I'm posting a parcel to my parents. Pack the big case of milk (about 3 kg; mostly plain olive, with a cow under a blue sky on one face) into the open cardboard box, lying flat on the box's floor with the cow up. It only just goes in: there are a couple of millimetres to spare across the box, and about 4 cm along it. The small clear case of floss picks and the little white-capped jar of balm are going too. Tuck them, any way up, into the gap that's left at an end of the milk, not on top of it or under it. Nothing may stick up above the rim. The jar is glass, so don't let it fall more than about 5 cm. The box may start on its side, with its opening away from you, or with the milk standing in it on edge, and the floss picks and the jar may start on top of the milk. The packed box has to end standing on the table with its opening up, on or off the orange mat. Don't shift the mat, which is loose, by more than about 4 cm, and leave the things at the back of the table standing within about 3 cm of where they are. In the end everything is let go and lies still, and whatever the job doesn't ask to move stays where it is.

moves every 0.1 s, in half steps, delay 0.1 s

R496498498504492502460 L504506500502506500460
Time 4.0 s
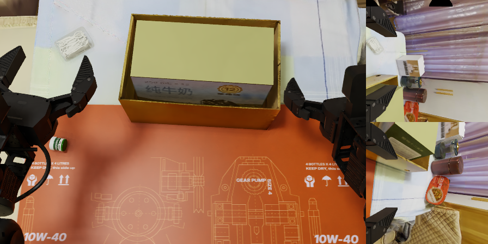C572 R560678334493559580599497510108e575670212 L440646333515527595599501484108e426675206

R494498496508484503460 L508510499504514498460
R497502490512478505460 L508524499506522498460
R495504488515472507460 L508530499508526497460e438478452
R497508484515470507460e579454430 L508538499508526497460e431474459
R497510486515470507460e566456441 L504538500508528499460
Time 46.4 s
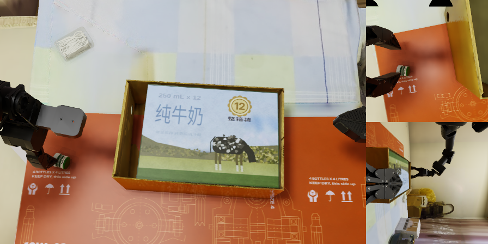C572 R562663304401499517517500599000e610649208 L424700302500600502478502403059e374593250

L505512460496518500500
L504520470496512500500
L503516484498506500500
L501518492
L502520498
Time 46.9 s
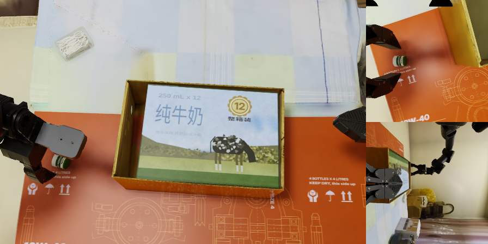C572 R562663304401499517517500599000e610649208 L424703295499600500468500405060e373593247

L502522498
L502514498
L502512498
L502514500
L502516500
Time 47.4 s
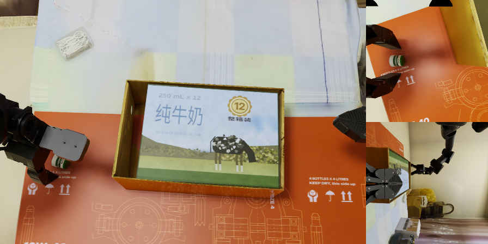C572 R562663304401499517517500599000e610649208 L424707295499600500467500405060e374594249

L502516500
L502510500
L502506498
hold
hold
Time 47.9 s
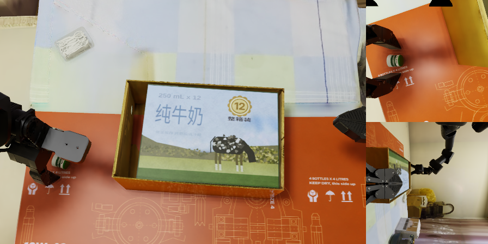C572 R562663304401499517517500599000e610649208 L424709295499600500467499405060e374595250

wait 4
L500500500500500500460
L500500500500500500460
L500500500500500500460
L500500500500500500467
L500500500500500500472
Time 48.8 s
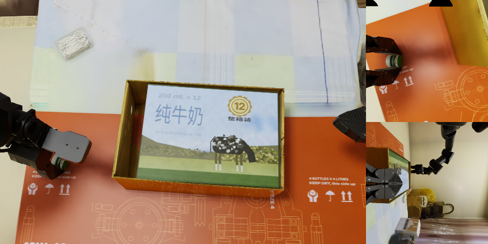C572 R562663304401499517517500599000e610649208 L424709295499600500467500405030e374595250

L500500500500500500472
L500500500500500500472
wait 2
L500474500
L500448500
L518422505502498500490
L534408504502494500490
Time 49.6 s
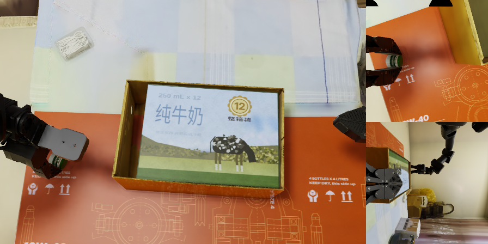C572 R562663304401499517517500599000e610649208 L425703294499600499468499405030e373593248

L552400504502492498490
L559400506504492500490
L567406505504490500490
L575412505502490500490
L573432507504490500490
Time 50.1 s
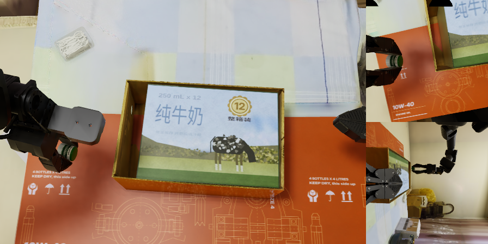C572 R562663304401499517517500599000e610649208 L438680294500600498477498403030e377585251

L569450507504490500490
L566462501502490500490
L564478503502490500490
L556492504502492500490
L544500501500492500490
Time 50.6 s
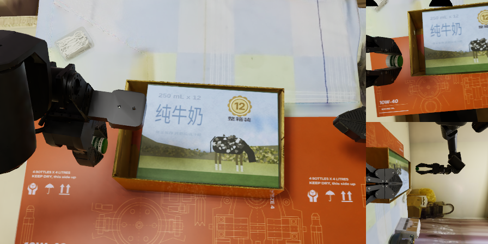C572 R562663304401499517517500599000e610649208 L455670294500600500486500401030e387579262

L536500501500494500490
L530500502500496500490
L516500501
L512504501500496500490e517486507
L512506501e519482509
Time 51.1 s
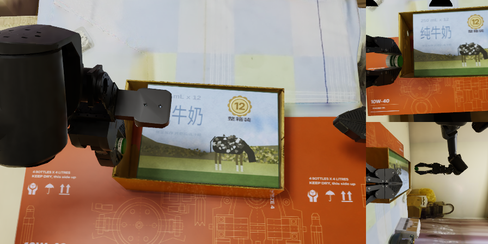C572 R562663304401499517517500599000e610649208 L463671294500600499490499400030e394580269

L512502505
L510502503500498502490
L512504501500496500490
L514506501
L508504501e514482503
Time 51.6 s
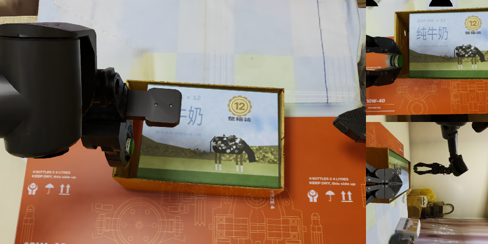C572 R562663304401499517517500599000e610649208 L466672294500600500493500400030e398579271

Le512478499
L494498506
L496498502
hold
hold
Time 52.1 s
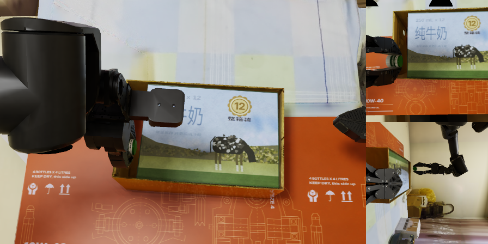C572 R562663304401499517517500599000e610649208 L467672294500600499493499400030e400577271

L498518506
L497538508
L496562504
L498572498
L498552496e511516511
L498552496e511516511
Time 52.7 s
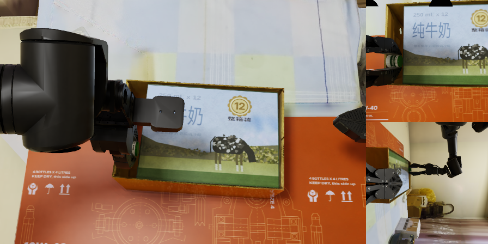C572 R562663304401499517517500599000e610649208 L467683295501600500493500400030e400583274

L498562502
L496552496
L498546494
L500546502
L498548496
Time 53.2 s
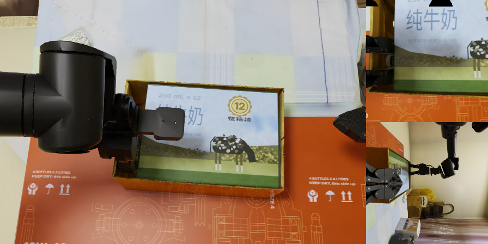C572 R562663304401499517517500599000e610649208 L467695296501600500493500400030e402588276

L498528498
L500522500
L500522502
L500524498
L500518498
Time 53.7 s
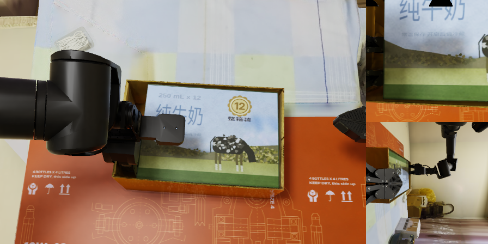C572 R562663304401499517517500599000e610649208 L467702295500600500493500400030e403592277

L500514500
L498514500
L498516500
L498518500
L500516500
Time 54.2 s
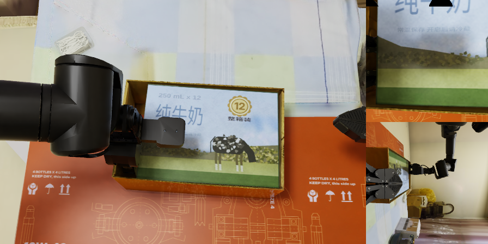C572 R562663304401499517517500599000e610649208 L467706295500600500493500400030e404595278

L500508500
hold
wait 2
L500502500500502502514
L500502500500502502511
L498500500500500500509
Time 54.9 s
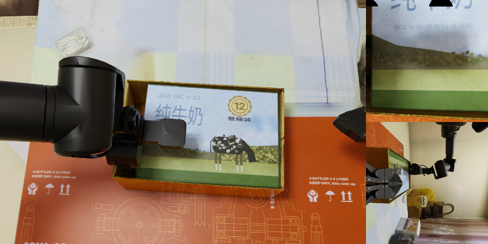C572 R562663304401499517517500599000e610649208 L467708295500600500492500400033e404596278

hold
hold
hold
hold
L500472498
L500444498
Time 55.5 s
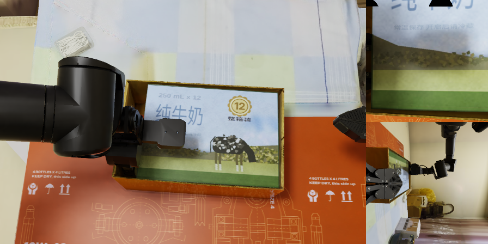C572 R562663304401499517517500599000e610649208 L466707295500600499493499400038e404594278

L502412504
L500396506
L503388508
L500388506
L493408515506510502500
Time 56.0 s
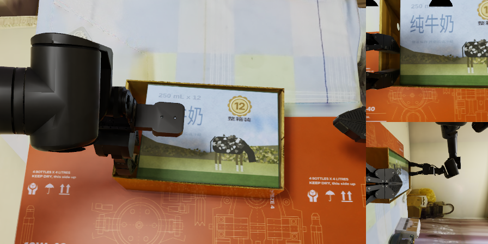C572 R562663304401499517517500599000e610649208 L466685295500600499493499400038e401582274

L486430525508520501500
L476470530508530501500
L468500534510534503500
L462514531510536505500
L464514531510536505500
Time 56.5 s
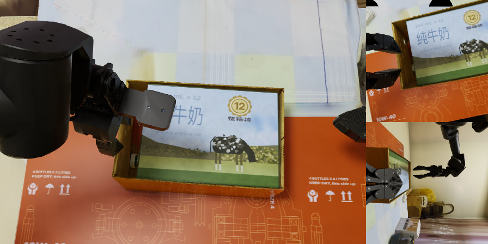C572 R562663304401499517517500599000e610649208 L462674302499600507469506405038e397573267

L464514533508536503500
L464514533508536503500
L463514537508536503500
L465514537508536503500
L465512539510534503500
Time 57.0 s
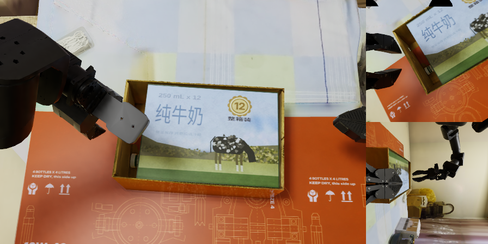C572 R562663304401499517517500599000e610649208 L454677311501599516438513423038e392572263

L465512537510536503500
L465512537510536503500
L465512539510534503500
L467512541510536503500
L467512541510536503500
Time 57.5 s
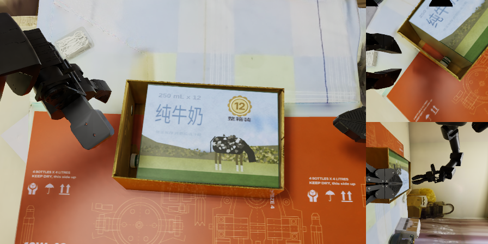C572 R562663304401499517517500599000e610649208 L446681320505597525415517450038e388574260

L465512541510534503500
L465514539510536503500
L465514539510536503500
L467514537510536503500
L467512539510536503500
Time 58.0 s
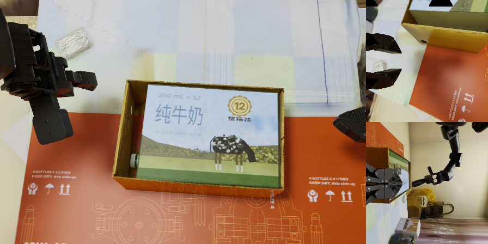C572 R562663304401499517517500599000e610649208 L439683330512594532403518483038e388575261

L467512537508536503500
L467512539508536503500
L469514538510536503500
L467514539510536503500
L468514534510536503500
